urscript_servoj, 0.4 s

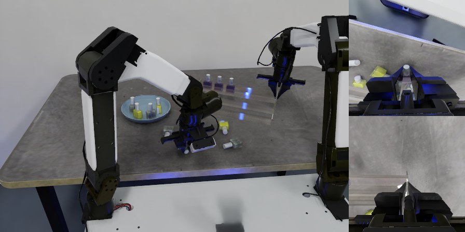R joints 1 111 91 -58 5 27, 417 -314 79, 17 -8 -98, -46 -89 0, 4. L joints -60 96 57 -44 -16 107, 195 64 28, 26 4 -97, -25 97 -2, 15. Camera -478 156 581, 84 -7 -53, -9 -100 -1
servoj([0.0096, 1.9412, 1.5928, -1.0097, 0.0804, 0.4718]) # right
rq_move(244) # right
servoj([-1.0415, 1.6770, 0.9879, -0.7627, -0.2758, 1.8689]) # left
rq_move(211) # left

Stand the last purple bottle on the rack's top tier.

rq_move(255) # right
servoj([-1.0286, 1.6526, 1.0802, -0.8088, -0.2861, 1.7504]) # left
rq_move(255) # left
